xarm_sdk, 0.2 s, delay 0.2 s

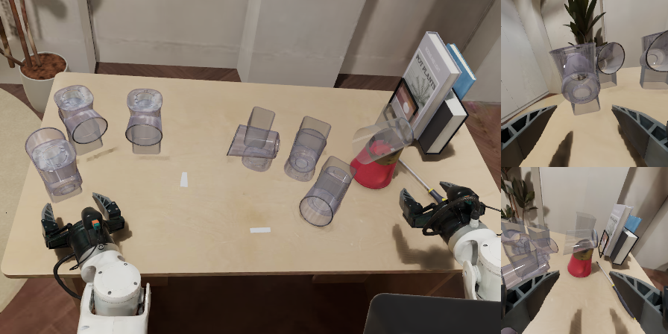R 521 -264 168, 92 12 -37, 20 -96 18, 85. L 477 453 48, 83 53 -18, 51 -84 -18, 83. Camera -27 188 851, 63 -10 -77, 2 -99 14
right.set_servo_cartesian([520.8, -264.4, 168.3, 153.5, -65.5, 36.4])
right.set_gripper_position(850)
left.set_servo_cartesian([476.6, 453.0, 48.4, -134.9, -75.4, -13.1])
left.set_gripper_position(832)

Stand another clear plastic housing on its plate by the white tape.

left.set_servo_cartesian([487.2, 457.8, 46.5, -179.2, -78.9, 34.7])
left.set_gripper_position(843)
